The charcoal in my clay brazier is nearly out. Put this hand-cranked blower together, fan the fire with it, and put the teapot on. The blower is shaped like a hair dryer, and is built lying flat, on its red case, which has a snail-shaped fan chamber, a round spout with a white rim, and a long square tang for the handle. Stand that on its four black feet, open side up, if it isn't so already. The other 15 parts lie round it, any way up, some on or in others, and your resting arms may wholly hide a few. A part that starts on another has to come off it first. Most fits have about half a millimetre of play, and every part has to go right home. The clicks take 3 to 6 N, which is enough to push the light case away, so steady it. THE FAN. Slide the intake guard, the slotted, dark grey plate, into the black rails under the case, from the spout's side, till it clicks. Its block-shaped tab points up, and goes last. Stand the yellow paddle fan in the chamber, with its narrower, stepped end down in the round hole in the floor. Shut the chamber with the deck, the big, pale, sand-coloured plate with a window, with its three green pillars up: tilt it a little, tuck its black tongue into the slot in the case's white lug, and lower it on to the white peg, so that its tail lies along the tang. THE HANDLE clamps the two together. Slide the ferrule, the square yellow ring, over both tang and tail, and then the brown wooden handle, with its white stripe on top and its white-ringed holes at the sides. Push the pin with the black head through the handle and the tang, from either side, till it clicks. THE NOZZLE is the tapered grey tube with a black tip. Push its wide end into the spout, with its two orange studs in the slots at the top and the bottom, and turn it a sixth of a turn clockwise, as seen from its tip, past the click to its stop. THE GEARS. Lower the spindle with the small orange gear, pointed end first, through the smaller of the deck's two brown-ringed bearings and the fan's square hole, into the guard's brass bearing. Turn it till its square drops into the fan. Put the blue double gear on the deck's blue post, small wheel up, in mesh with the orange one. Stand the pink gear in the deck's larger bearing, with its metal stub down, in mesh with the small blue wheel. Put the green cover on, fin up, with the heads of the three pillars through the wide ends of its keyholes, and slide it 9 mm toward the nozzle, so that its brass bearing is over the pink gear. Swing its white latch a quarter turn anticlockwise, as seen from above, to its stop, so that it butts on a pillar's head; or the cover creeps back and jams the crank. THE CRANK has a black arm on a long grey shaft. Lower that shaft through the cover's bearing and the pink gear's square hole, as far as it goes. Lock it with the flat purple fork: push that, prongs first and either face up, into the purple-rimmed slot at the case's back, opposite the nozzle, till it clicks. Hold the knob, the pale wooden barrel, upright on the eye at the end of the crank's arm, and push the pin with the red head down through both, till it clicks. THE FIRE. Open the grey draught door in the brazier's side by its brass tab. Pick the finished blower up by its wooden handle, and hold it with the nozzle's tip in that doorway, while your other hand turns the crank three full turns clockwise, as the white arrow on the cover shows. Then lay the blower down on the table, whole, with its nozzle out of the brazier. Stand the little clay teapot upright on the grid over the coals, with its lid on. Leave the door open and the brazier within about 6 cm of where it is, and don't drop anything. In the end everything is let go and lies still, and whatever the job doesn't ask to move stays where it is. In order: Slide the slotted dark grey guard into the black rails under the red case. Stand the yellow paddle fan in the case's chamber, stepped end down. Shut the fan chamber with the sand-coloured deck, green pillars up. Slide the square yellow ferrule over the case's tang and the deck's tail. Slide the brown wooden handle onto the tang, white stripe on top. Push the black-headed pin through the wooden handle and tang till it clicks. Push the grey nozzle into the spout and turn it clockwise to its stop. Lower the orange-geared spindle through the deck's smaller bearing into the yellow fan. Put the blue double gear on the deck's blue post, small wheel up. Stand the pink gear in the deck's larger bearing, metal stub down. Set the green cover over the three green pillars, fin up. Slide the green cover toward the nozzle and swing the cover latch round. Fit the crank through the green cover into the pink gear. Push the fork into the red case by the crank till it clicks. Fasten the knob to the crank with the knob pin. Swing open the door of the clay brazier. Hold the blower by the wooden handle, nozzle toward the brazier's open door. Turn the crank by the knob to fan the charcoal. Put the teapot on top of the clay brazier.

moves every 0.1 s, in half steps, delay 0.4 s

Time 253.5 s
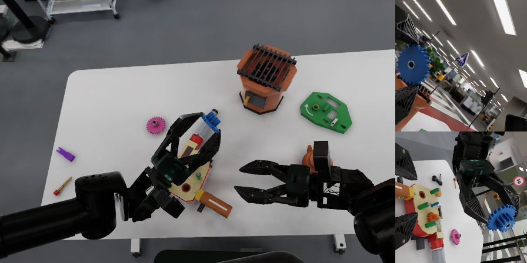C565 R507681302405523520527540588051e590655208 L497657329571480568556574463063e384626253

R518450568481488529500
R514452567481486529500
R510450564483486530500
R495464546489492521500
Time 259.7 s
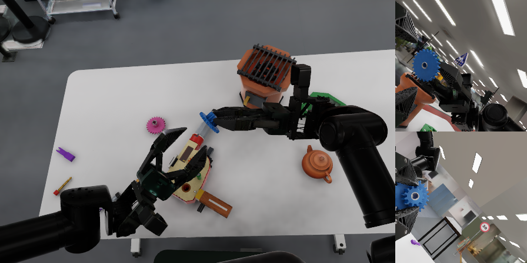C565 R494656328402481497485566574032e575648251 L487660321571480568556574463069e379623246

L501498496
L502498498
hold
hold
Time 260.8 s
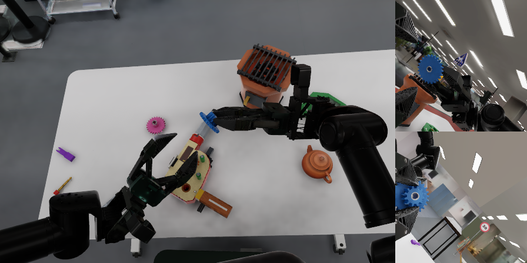C565 R494656328402481497485566574032e575648251 L480658318571479567557573462069e375620243

L450472537
L472482524
L477486521
L477486519
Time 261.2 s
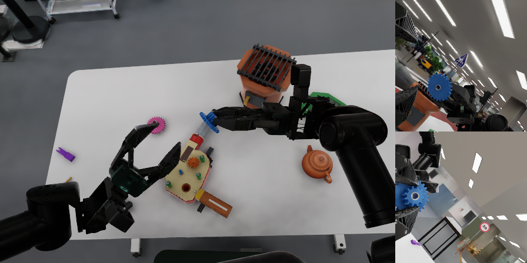C565 R494656328402481497485566574032e575648251 L470654325571480567557573462069e373615241

L474484522
L479486517
L484488514
L484490514
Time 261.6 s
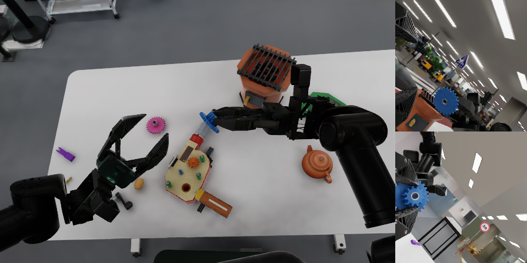C565 R494656328402481497485566574032e575648251 L465651328571480567557573462069e372613240

L486490514
L486490514
L486490512
L488492510
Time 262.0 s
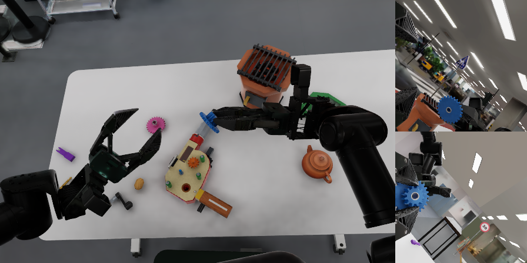C565 R494656328402481497485566574032e575648251 L462649330571480567557573462069e371612239

L493496507
L497496506
L497496504
L497496504
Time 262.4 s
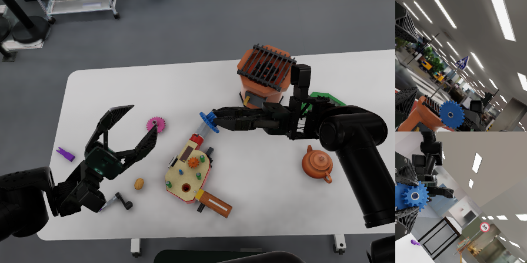C565 R494656328402481497485566574032e575648251 L460648332571480567557573462069e371611239

L499496504
hold
hold
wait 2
R506502499
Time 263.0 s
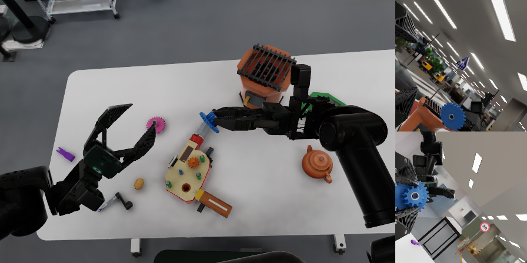C565 R494656328402481497485566574032e575648251 L459647332571479567557574463069e371611239

R514502500
R518504501
R518504503
R516504502
R516502502
R512502502
R508500501
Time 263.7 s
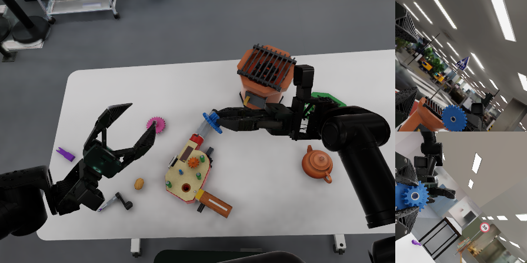C565 R496656328402481497484566574032e576648251 L459647332571479567557574463069e371611239

hold
hold
hold
hold
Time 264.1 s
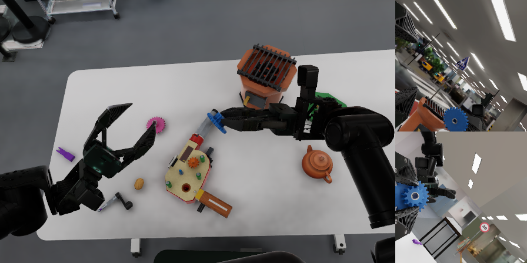C565 R498657328402481497485566574032e577648251 L459647332571479567557574463069e371611239

R486506496505496493490e499496506
R452526481516488476490e496490514
R415550461529476454490e492484523
R395570445546468438490e491476533
R396578439559462432490e490472537
R410584440569458432490e492468537
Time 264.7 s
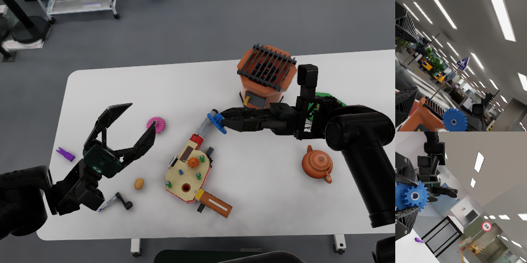C565 R497659327401485495487564575032e577647251 L459647332571479567557574463069e371611239

R429574449572460440490e493468533
R448558460566464453490e496472528
R464542468552470466490e497478522
R479526479533480481490e498484514
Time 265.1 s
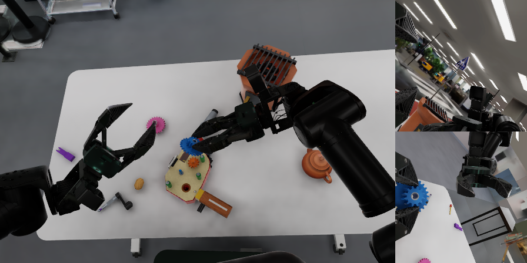C565 R477676317412541477492534594032e575642258 L459647332571479567557574463069e371611239

R490510488513490492490e499492506
R501506496
hold
hold
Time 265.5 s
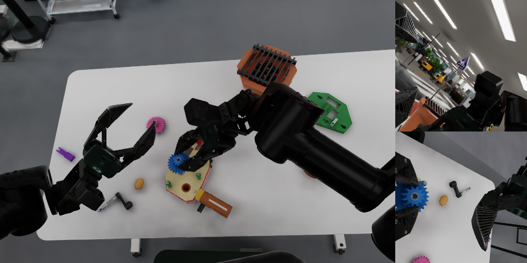C565 R469685311430569483476501597032e574638262 L459647332571479567557574463069e371611239

hold
R498514498
R498522498
R497526495
R497516495
R496514497
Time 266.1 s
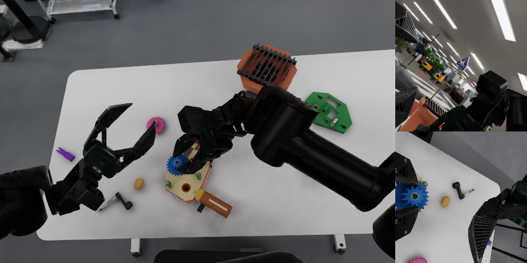C565 R469686311431570483475500597032e574637263 L459647332571479567557574463069e371611239

R496514499
R498518498
R498518498
R496516497
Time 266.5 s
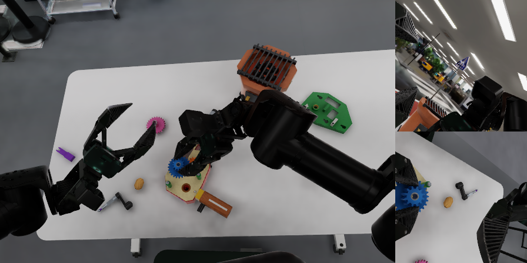C565 R469689311431570483475500597032e574638262 L459647332571479567557574463069e371611239

R496510497
R496504497
hold
hold
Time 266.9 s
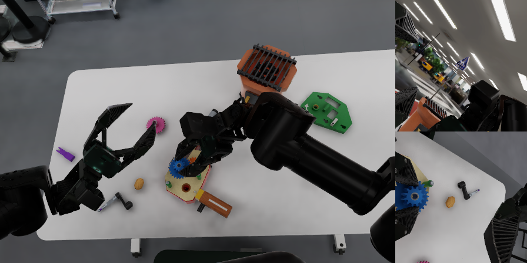C565 R469693311431571483476500597032e573639262 L459647332571479567557574463069e371611239

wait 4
R498502500
R498500502
R498506500
R500512500
R500512500
R500512500
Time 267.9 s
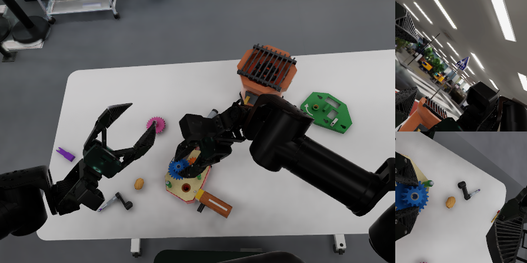C565 R468693311431570483475500597032e573639261 L459647332571479567557574463069e371611239

R498512500
R500512500
R500512500
R500514500
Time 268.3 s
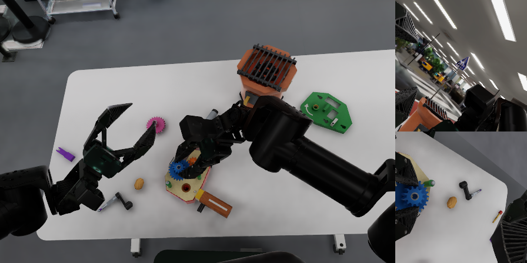C565 R468695311431570483475500597032e573640261 L459647332571479567557574463069e371611239

R500512500
R500512500
R500514500
R500512500
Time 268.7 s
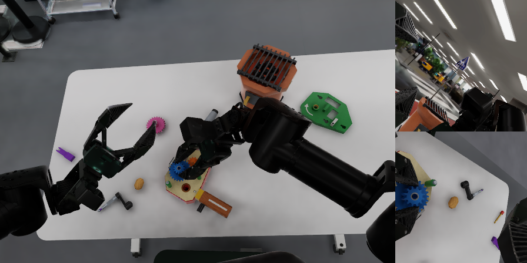C565 R468697311431570483475500597032e572640261 L459647332571479567557574463069e371611239

R500512500
R500514500
R500512500
R500506500
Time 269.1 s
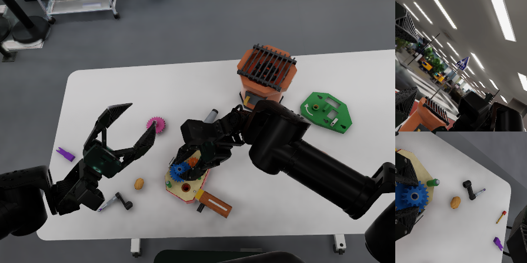C565 R469700311431570483475500597032e572641260 L459647332571479567557574463069e371611239

hold
hold
hold
R500500500500500500514
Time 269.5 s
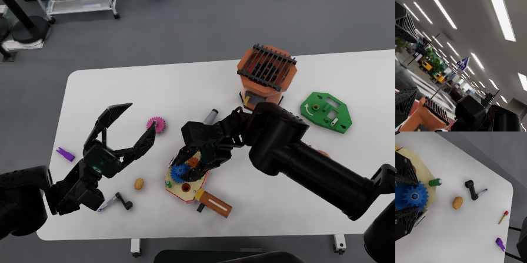C565 R468702311431570483475500597032e571641260 L459647332571479567557574463069e371611239

R500500500500500500508
R508490503500500500507
R517480505
R531460509
R540448514
R526462512
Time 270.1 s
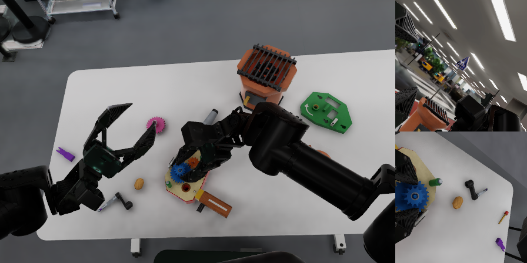C565 R468702311431570482475500597039e572641260 L459647332571479567557574463069e371611239

R511484508
R502496500
R502496500
R502496500
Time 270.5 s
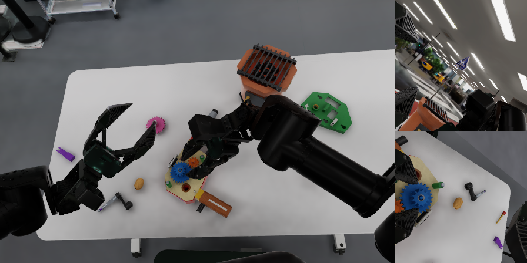C565 R474694312431570483475500597039e575639260 L459647332571479567557574463069e371611239

R502496500
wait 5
L497514506502506514470
L495526509503512531470
L488526514505514535476
L487524516505512535490
L489526517505514535500
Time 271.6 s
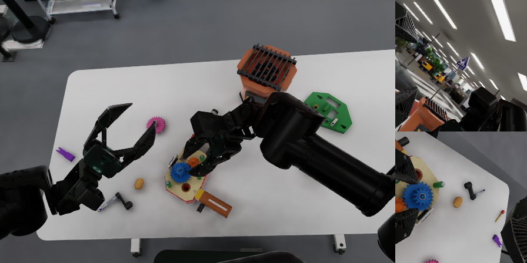C565 R474694312431570483475500597039e576639260 L460649332573482566553576461065e371611239

L489524517507514535500
L491524519507514535500
L494524515505514535500
L494524515505514535500
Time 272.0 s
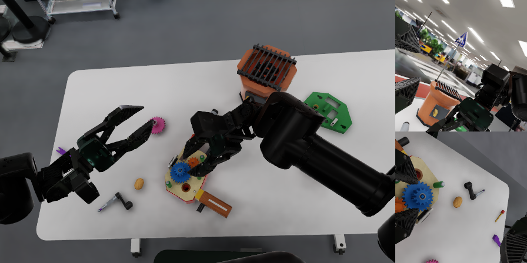C565 R474694312431570483475500597039e576639260 L459655334581499558531586459040e371609240

L492524515505514535500
L494522515505514535500
L493522517505514535500
L493524517507514535500
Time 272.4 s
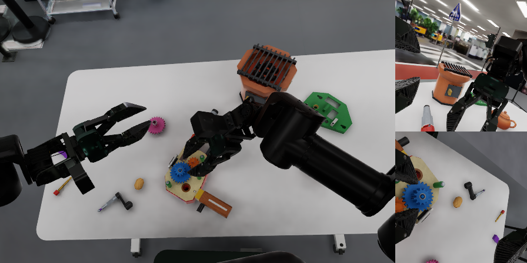C565 R474694312431570483475500597039e576639260 L457662337585522549499592460040e371606242

L494524515507516535500
L494524515505516535500
L493522517505514535500
L493524517505514535500
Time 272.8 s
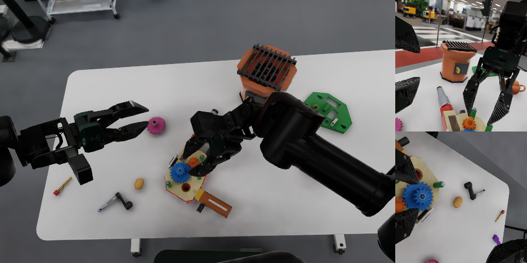C565 R474694312431570483475500597039e576639260 L455668339581542541472589464040e373605246

L496524516505514535500
L496526516505514535500
L494528513503516535500
L492530513503516535500
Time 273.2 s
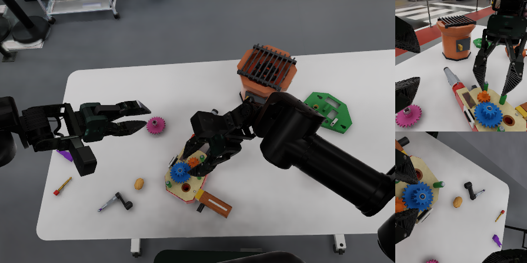C565 R474694312431570483475500597039e576639260 L453674342571561534446579471040e376603252

L492528513505514535500
L492528511503514535500
L494528511503516535500
L494530513503516535500
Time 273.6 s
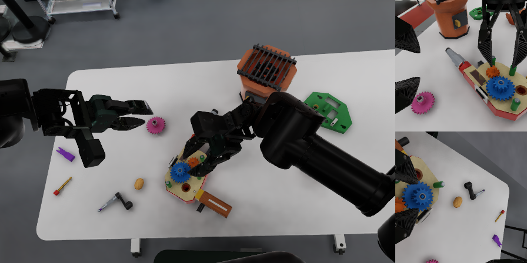C565 R474694312431570483475500597039e576639260 L452680345557577529425563480040e380602258

L492530513502514537500
L492530511504516537500
L494530511505516535500
L493532509502514537500
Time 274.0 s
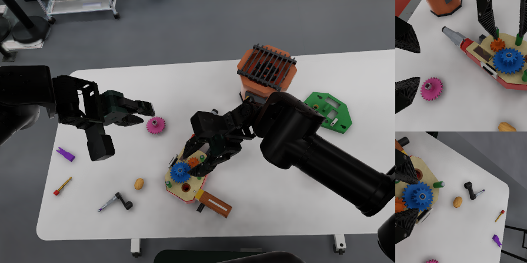C565 R474694312431570483475500597039e576639260 L450685347539589526410542490040e386601265

L495532509503514535500
L499520506501510520500
L495518503500506512500
L491518505500502510500
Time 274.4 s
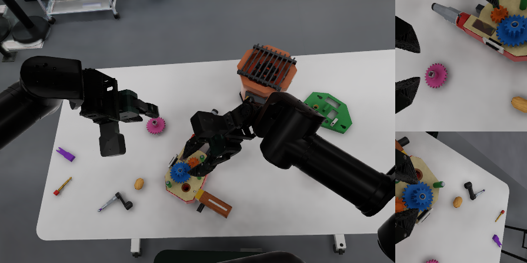C565 R474694312431570483475500597039e576639260 L448691350517595526401517500040e393600272

L497520504499502508500
L497520504499502506500
L494520501501504506500
L496520499499504506500
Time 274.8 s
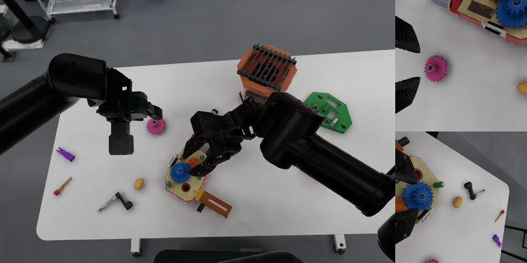C565 R474694312431570483475500597039e576639260 L448695351507596526400506505040e398600276

L500520500499502506500
L500514500
L496508497
L494504499
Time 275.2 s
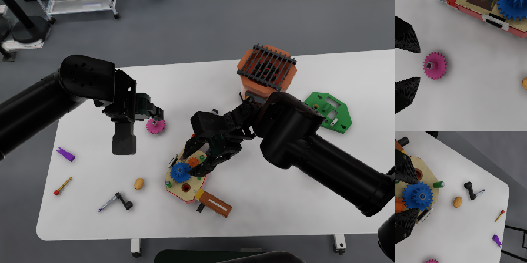C565 R474694312431570483475500597039e576639260 L448697352504596526400502507040e400600277

L496504499
L496504499
L496504499
L498504498
